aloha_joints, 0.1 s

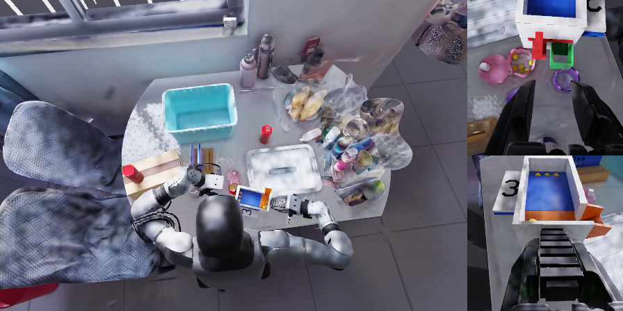R joints 23 -77 7 -3 49 -39 59, 153 -186 99, 28 87 -41, 95 -30 2, 22. L joints -76 59 -52 -25 -36 48 -65, 215 23 126, -19 -58 -79, -96 29 2, 34. Camera -21 -20 1068, 37 -2 -93, -8 -100 -1
[-1.319, 1.038, -0.908, -0.431, -0.634, 0.831, -1.128, 0.41, 0.400, -1.345, 0.126, -0.044, 0.854, -0.676, 1.023, 0.27]

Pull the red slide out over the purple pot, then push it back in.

[-1.319, 1.040, -0.903, -0.435, -0.633, 0.830, -1.125, 0.42, 0.427, -1.334, 0.136, -0.054, 0.832, -0.689, 1.014, 0.00]
